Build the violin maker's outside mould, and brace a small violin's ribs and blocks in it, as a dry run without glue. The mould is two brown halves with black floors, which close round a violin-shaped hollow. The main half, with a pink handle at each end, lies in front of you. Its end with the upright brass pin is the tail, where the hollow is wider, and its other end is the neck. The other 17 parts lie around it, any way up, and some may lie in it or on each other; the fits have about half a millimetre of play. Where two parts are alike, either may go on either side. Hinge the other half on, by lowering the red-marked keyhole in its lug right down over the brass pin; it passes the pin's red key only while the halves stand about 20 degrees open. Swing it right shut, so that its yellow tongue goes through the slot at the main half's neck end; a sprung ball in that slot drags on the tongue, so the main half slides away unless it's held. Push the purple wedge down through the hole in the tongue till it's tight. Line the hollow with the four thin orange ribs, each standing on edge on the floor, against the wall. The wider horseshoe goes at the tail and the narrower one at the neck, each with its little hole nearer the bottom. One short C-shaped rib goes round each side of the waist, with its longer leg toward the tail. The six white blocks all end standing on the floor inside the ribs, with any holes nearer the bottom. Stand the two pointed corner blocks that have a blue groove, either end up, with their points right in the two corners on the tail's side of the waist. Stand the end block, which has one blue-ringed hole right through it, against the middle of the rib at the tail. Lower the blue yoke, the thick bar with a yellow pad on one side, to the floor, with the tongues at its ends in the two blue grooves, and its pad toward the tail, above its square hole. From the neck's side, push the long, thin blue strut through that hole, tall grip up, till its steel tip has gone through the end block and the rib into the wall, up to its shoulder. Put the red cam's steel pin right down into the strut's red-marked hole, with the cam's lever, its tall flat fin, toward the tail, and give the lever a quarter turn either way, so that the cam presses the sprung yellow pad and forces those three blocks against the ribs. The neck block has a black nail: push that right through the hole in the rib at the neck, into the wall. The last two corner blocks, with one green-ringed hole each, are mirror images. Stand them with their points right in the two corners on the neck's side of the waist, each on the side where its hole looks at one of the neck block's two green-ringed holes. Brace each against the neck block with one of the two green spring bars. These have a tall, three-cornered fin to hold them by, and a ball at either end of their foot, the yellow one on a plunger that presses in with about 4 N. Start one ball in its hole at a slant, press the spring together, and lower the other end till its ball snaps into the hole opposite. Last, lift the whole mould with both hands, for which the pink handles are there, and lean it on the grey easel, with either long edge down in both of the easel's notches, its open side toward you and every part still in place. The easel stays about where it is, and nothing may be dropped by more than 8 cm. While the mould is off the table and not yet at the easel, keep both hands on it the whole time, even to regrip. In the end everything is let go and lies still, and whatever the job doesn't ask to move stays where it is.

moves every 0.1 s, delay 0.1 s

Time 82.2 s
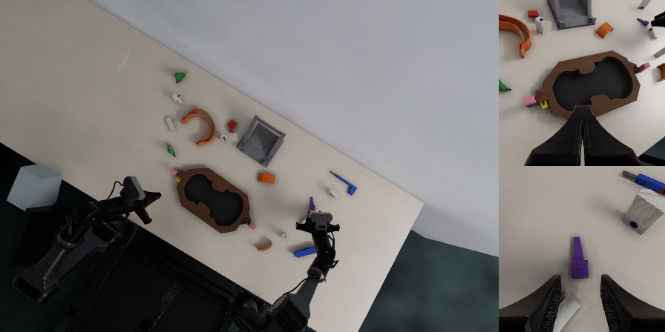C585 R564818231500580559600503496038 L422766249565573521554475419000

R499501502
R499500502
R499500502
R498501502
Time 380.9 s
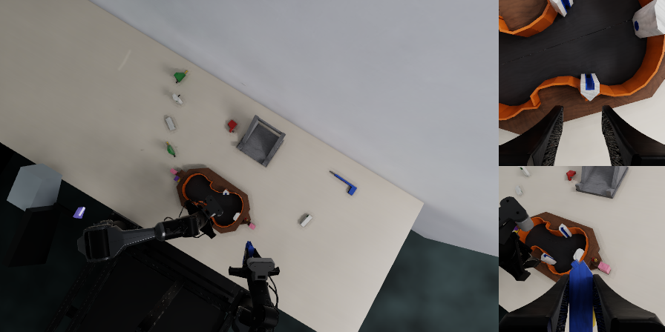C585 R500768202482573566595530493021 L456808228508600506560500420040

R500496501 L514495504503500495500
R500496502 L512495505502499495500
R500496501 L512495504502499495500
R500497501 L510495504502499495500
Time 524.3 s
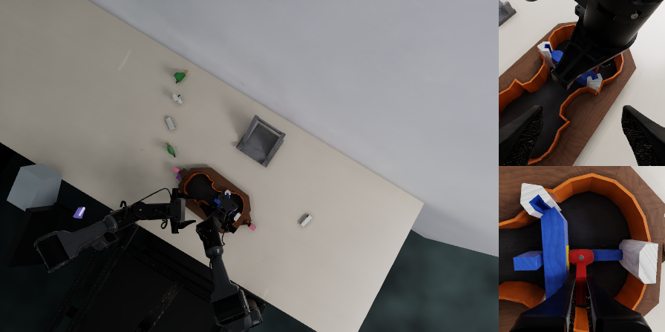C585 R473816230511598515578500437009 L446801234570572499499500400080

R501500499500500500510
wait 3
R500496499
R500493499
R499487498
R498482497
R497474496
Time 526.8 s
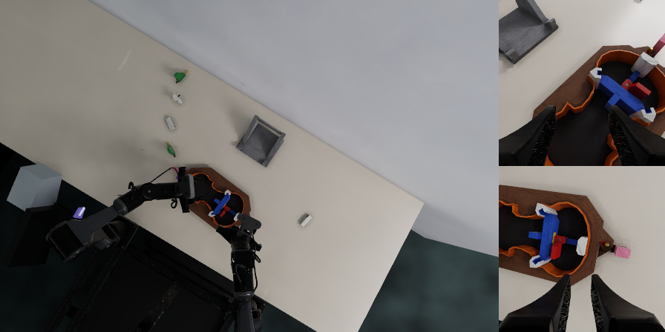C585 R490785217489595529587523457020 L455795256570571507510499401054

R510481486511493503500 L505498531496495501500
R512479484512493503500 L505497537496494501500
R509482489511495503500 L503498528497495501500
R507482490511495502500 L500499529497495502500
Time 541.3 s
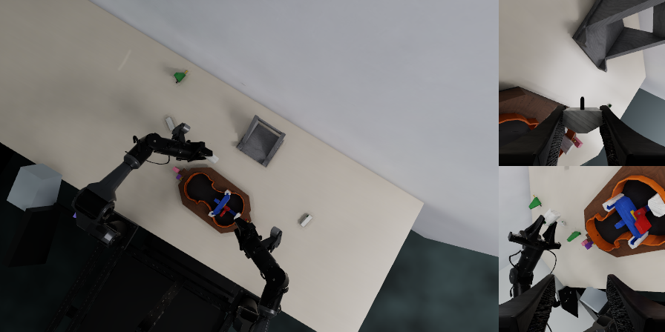C585 R488769224445555563492571430050 L460793285574566490566429523035

R492501512492505515500 L507482464483496494490
R491502514491506517500 L507480461482495493490
R489503517489507520500 L508478455478494493490
R489504519488508521500 L508476452476494492490
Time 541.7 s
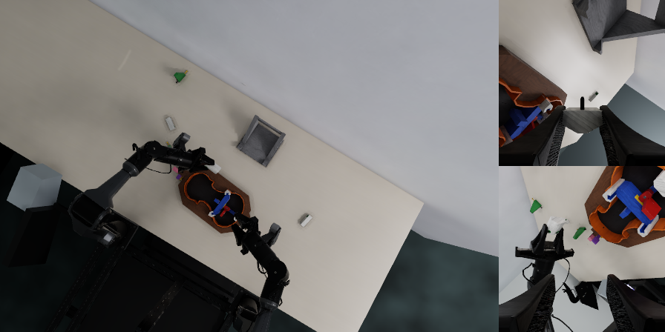C585 R486769227441551562475562426050 L462789275578560485560431540035

R487506522489508519500 L507476453475494493490
R486507522490507517500 L506477455476495493490
R488506517493505512500 L504482467482497495490
R493503510496503507500 L503484470484497495490
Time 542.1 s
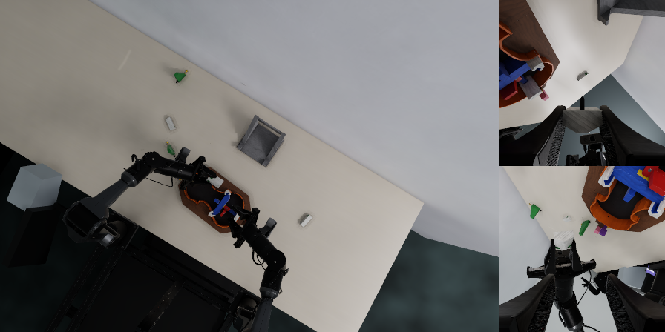C585 R483772233437546562457547422050 L465784262583552479553440560035

R496500505498501503500 L502485473486497495490
R497500502 L502485473486498495490
R496500502 L502486477488498496490
R496500501 L502488480490499496490
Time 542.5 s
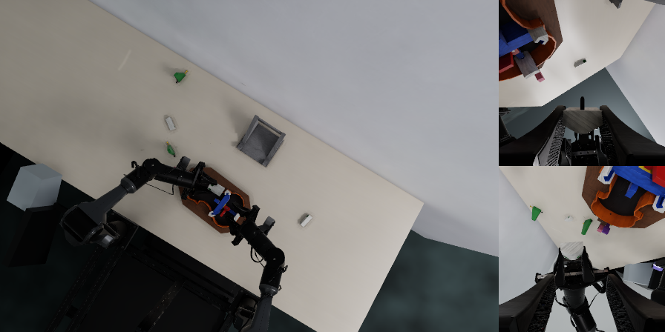C585 R482772235437545563454544423050 L466782255585547476548448571035

R496500501 L502489482492500497490
R497500501 L502491484493500497490
R497500501 L502491485493500497490
R497500501 L502492486493499497490
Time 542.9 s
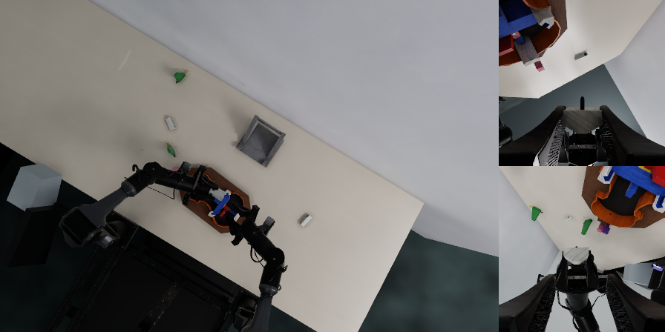C585 R482772235437545563454544423050 L468781251586544474547453575035

R497500501 L502492486493499497490
R497500501 L502492488495499497490
R497500501 L500492492497500497490
R497501501 L499493495498500498490
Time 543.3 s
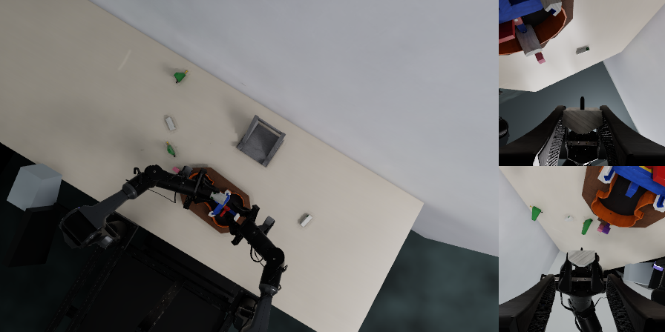C585 R482772235437545563454543423050 L469780248587542473545457578035

R498501500 L498494497
L498494497
L498494497
L498494497
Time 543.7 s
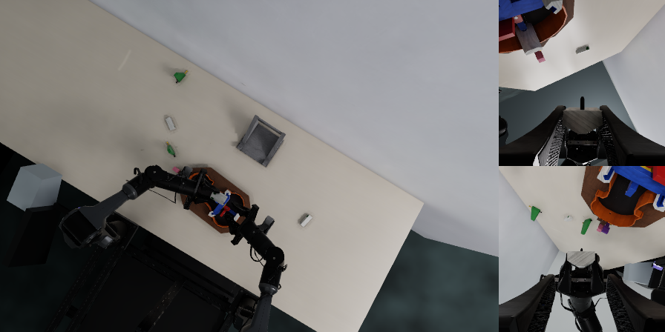C585 R481772235437545563454543422050 L469780248587542473545457578035

L498493497
L499494497
L499496497
L499497498
L499497498
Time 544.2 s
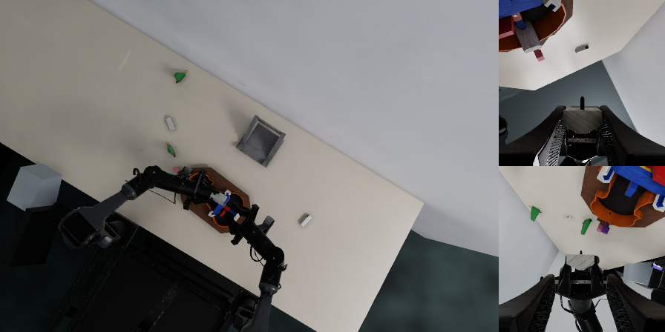C585 R481772235437546563454543422050 L469779247587541473545457578035

L499497498
L499497498
L499497497
L499497497
L500497498
L500498498
L500498498
L500498498
L500498498
L500498498
L500498499
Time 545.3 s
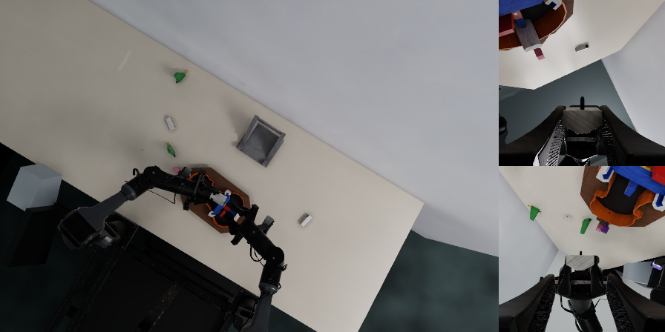C585 R481772235436545562454543422050 L469779247587541473544457579035

hold
hold
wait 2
R495503505499500498500
R491506509498500496500
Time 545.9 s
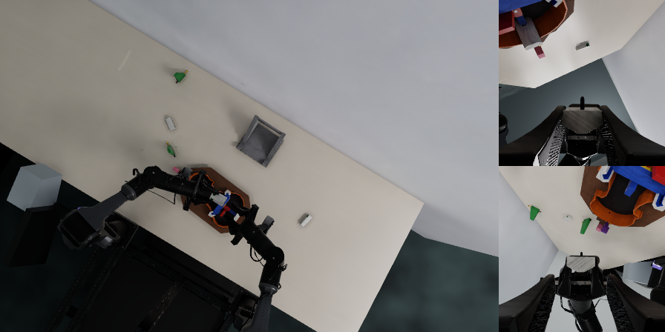C585 R481772235436545562454543422050 L469779247587540472545457579035

R489509512498501497500
R492511512498502497500
R496509509498502498500
R497507509
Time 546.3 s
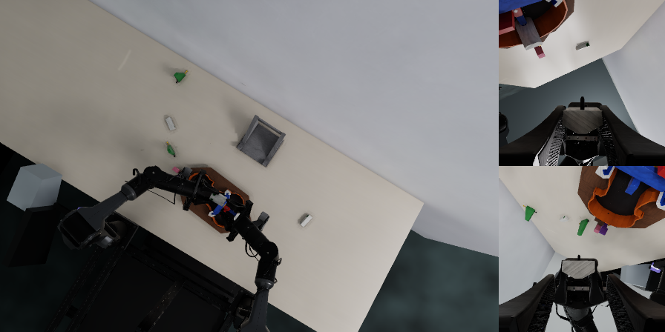C585 R477774238437548561456543421050 L469779247587540472545457579035

R497506508
R497506508
R498505508
R498504508
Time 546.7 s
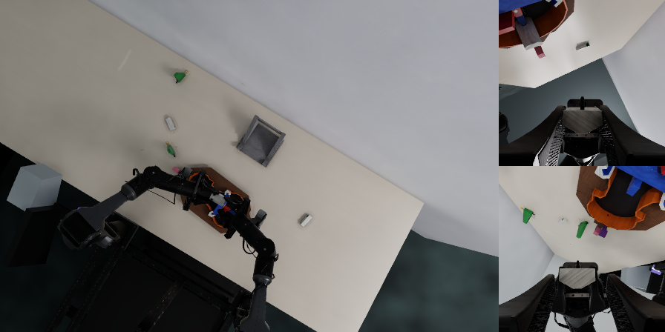C585 R475776240437549560456542420050 L469779247587540472545457579035

R498504507
R498503506
R499503506
R500502505
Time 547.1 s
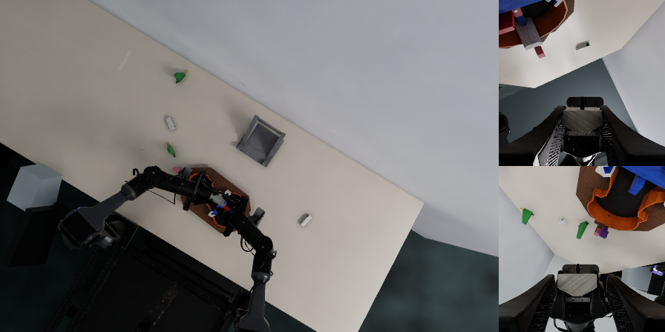C585 R473777242437549560456541420050 L469779247587540472545457579035

R502502504
R503501503
R503500502
R503500502
R503500502
R503500502500501498460
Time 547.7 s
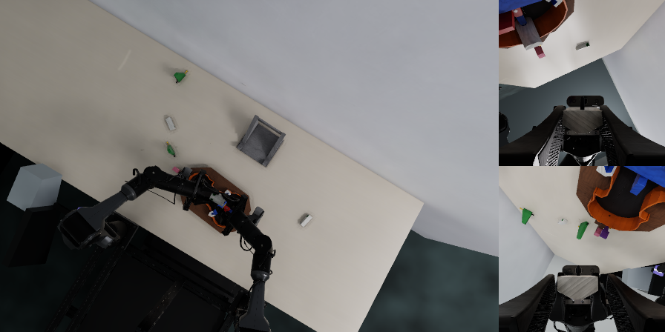C585 R473778242437549560456541420050 L469779247587540472545457579035

R503500502500501498460
R503501502500501499464
R502502501500501499467
R502502500500501499467
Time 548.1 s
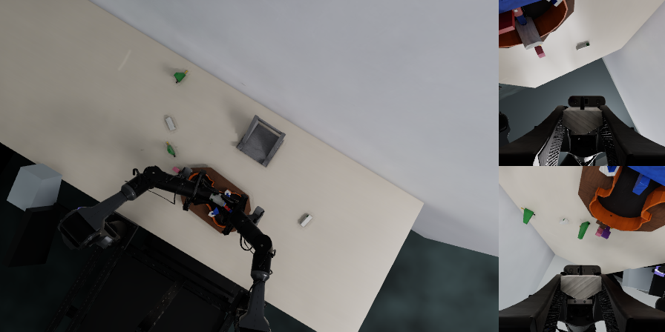C585 R473777243437549561456542421034 L469779247587540472545457579035

R502502500500501499467
R502502500
R502502500
R502502501
R502502500
R502502500
R502502500
R502502500
R502502500
R502502500
R501502500
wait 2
L500500500500500500515
L500500500500500500515
L500500500500500500513
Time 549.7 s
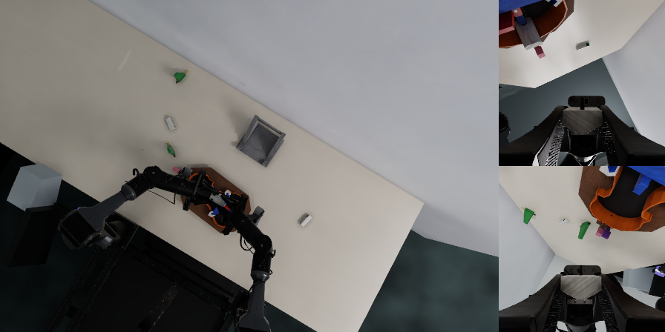C585 R473778243438549561455542421034 L469779247587540472545457579041

hold
R499498499
R499498499
R499498499
R498498499 L496499501
R498498499 L493497502
R498498499 L487495503
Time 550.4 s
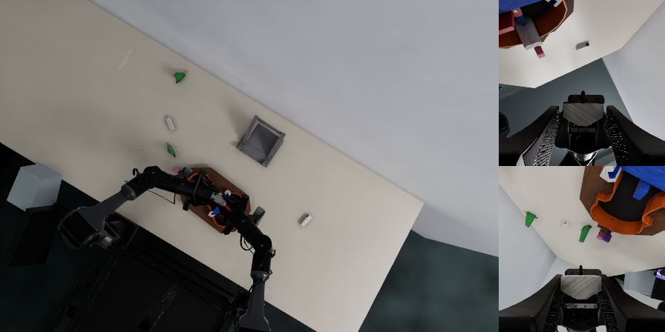C585 R474778243439550562455543421034 L468778247587540473544457579048

R499498499 L483494503
R499498499 L477494503
R499498499 L474495503
R502494496502496498490 L473494503501500502500
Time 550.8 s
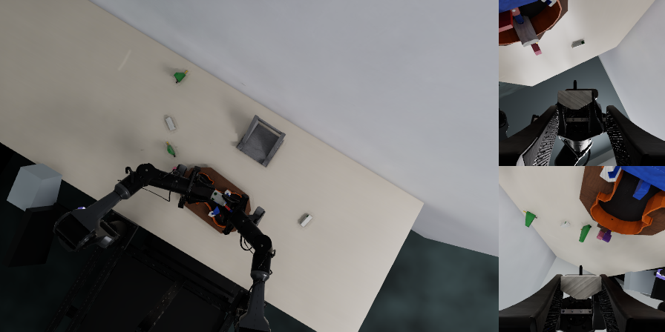C585 R474778243439549562455543421034 L464775250588539474543456579048

R506489492504493495490 L473492503502499502500
R505490493507490491490 L469488501504498503500
R503491495509488488490 L464485498506498505500
R501494498508490489490 L466487496505498505500
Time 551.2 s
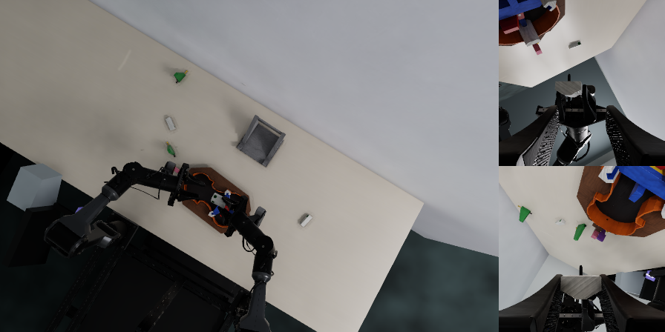C585 R474778241437551558464547419034 L455769252589540478541453578048

R500497499508490489490 L467489486507500508500
R499498500508489489490 L467491478509502510500
R498499501508489489490 L468492475511503511500
R497501502508488488490 L470494470512505512532
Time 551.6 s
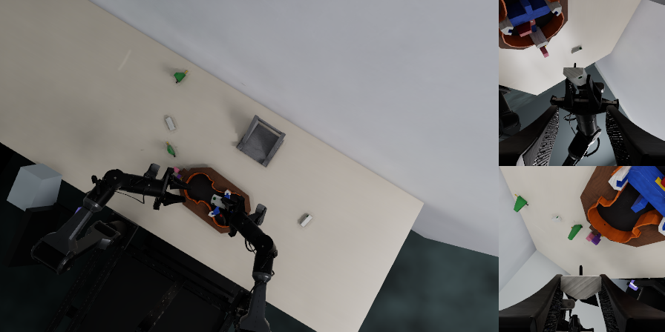C585 R475777240437554555479557421034 L445762249587547483543447573048

R496504503508487488490 L472497467514506513532
R496504503506489490490 L478500472511505511519
R495505503507488489490 L477499471513506511500
R494506504508486487490 L476497470516507511500
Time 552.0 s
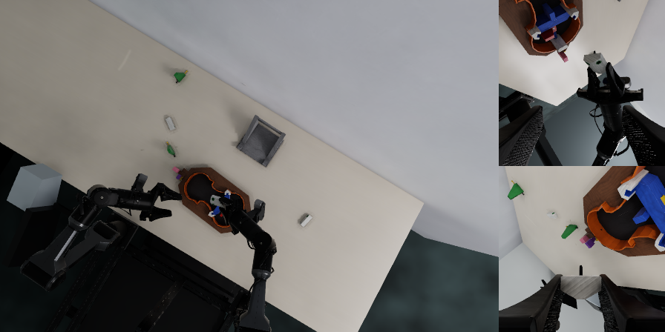C585 R474778241437557552497565424034 L437759239580558486552443563079

R495504503507489490490 L482499479513505508500
R495505504507488489490 L480497481515505507500
R495506505508487488490 L478496480518506507500
R493507506510484486490 L474493478522507506500
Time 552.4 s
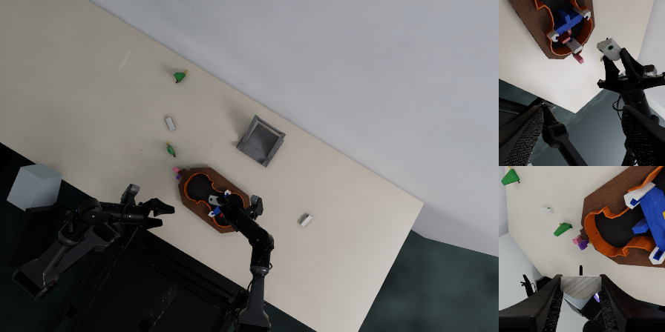C585 R473780242437561548514570430034 L431757230574566490562439549080

R492508506510483485490 L472491480523507505500
R492508506511482485490 L471491485524507504500
R492508506511482485490 L472491488524508502500
R492509507511482485490 L472492493524508501500
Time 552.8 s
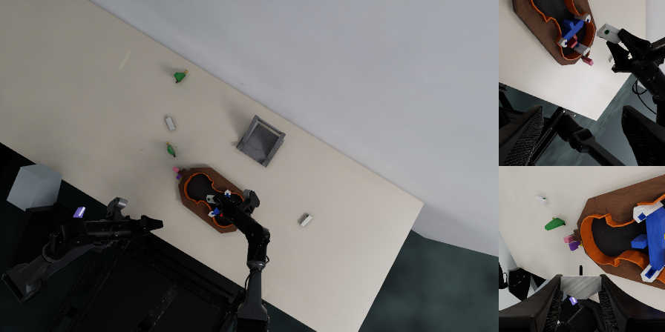C585 R470783244439566543537573442034 L422753222571570500568431527080

R492509508511482485490 L472492496524508500500
R492509508511482486490 L474494499524508500500
R492509508511482486490 L475496502524509499500
R492509508511482486490 L477499506524509500500
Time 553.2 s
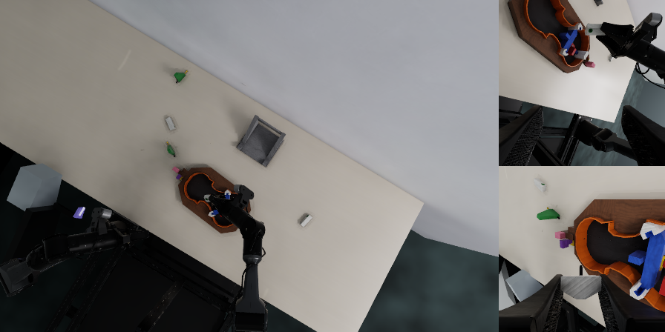C585 R468786246441571539558571460034 L413750219573567510568426501080

R491509509511482486490 L479504508524510501500
R491509509511482486490 L482509510524512503500
R491509509511481486490 L485512512524512505500
R491509509512481487490 L489515515524511506500
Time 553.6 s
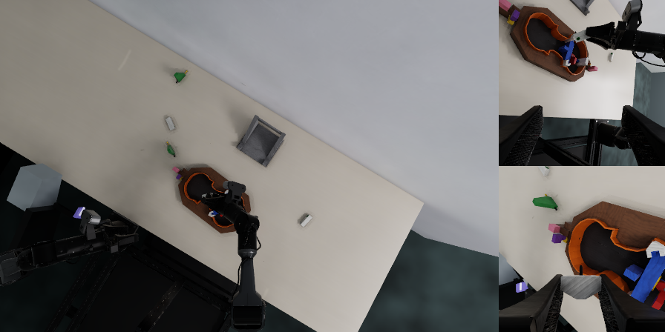C585 R465789248444575534574564481034 L406749220575564516566429475080

R491508509512481487490 L493517515523511507500
R490509509512481487490 L498520514522513510500
R489508511512482487490 L501522514522513511500
R489509511512482487490 L503523514521513512500
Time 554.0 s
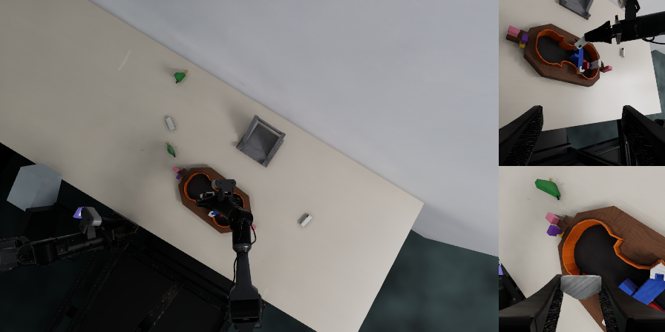C585 R461792249447579531584554506034 L403755223573566520566442452080

R490508512512482487490 L505525513521513513500
R490508512512481488490 L508526512520513514500
R489508513513481488490 L511527511520513516500
R488509512513481488490 L513526511519512516500
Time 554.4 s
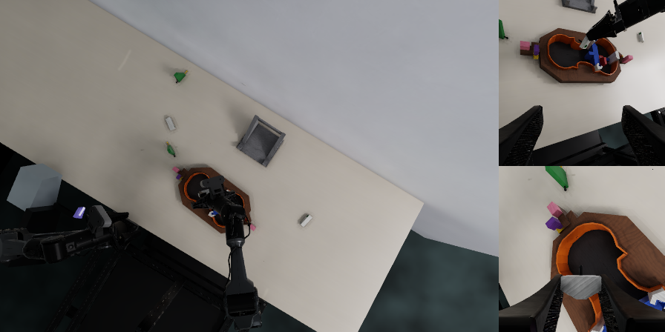C585 R457795252451582528586542529034 L403762226566571524565462434080

R487509512513481488490 L515525511520512515500
R487508512512481488490 L515526512520510515500
R487508512512481488490 L515526512520510515500
R487508512512481489490 L516526513520509515500
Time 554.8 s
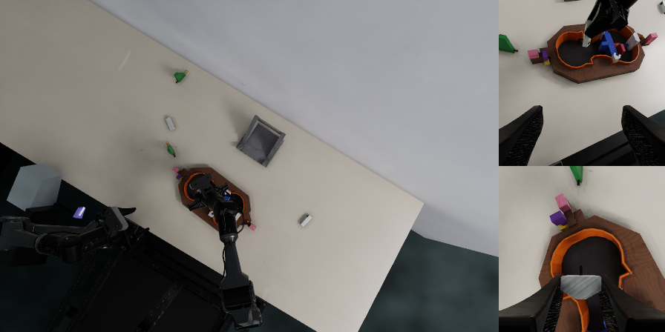C585 R453799254455585527581527552034 L407770228556577530560487421080

R486509512513481489490 L518525513521509514500
R486509512513481489490 L521524514522509513500
R485510512513481489490 L522524515523509512500
R488520511510485492490 L523524517523508511500
